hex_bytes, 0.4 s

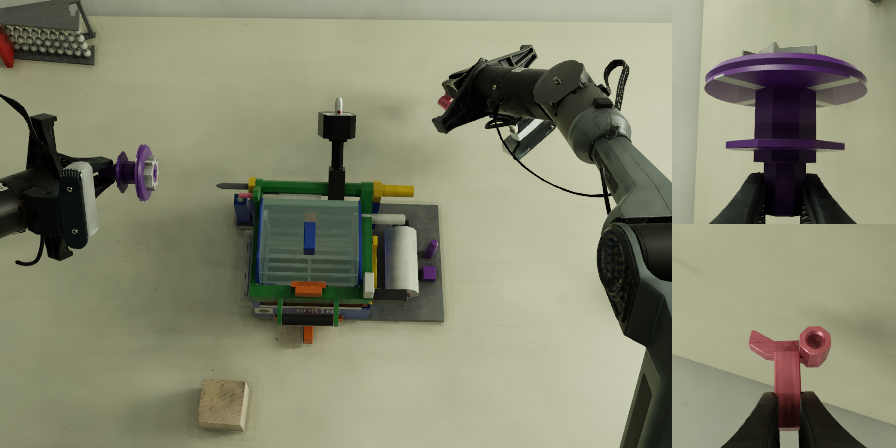R 192 770 562, -40 71 58, -75 11 -65, 11. L -250 723 392, 50 58 64, -1 75 -66, 17. Camera 849, 3 91 42, 100 -4 0

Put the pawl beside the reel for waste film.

8047FF802800800800FFF800800800800800800FFF
